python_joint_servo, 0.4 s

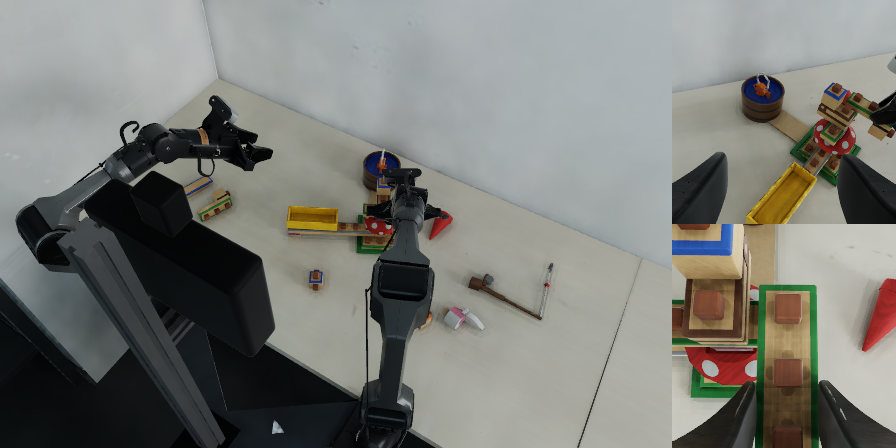R joints 24 104 -78 6 38 -9, 418 -104 151, 43 24 -87, 48 -88 0, 31. L joints -16 54 -56 -13 38 10, 280 181 349, 78 -37 -50, -39 -92 7, 57. Camera -346 -411 1176, 51 33 -79, 53 -85 -1
right.servo_j([0.411, 1.820, -1.356, 0.098, 0.655, -0.163])
right.gripper.move(0.031)
left.servo_j([-0.276, 0.948, -0.986, -0.230, 0.662, 0.169])
left.gripper.move(0.057)

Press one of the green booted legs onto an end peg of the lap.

right.servo_j([0.425, 1.817, -1.356, 0.085, 0.657, -0.140])
right.gripper.move(0.000)
left.servo_j([-0.276, 0.947, -0.985, -0.230, 0.660, 0.169])
left.gripper.move(0.058)
